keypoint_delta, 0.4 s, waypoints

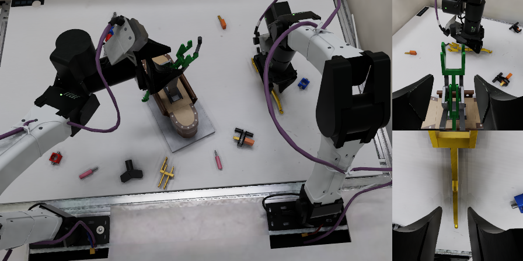R 217 775 401, -1 100 4, 95 0 30, 37. L -61 550 359, 89 10 44, 44 0 -90, 60. Camera 804, -1 94 33, 100 1 0

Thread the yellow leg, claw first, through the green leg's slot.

R499511503503501507495500505 L500500500502500496498500504
